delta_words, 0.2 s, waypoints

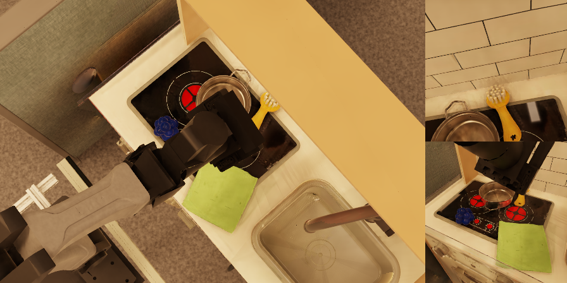R 22 1195 230, 60 61 52, 54 16 -82, 63. Camera 1344, -1 99 17, 100 1 0

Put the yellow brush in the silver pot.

R right 6 up 1 away 4 tipright 1 close 1
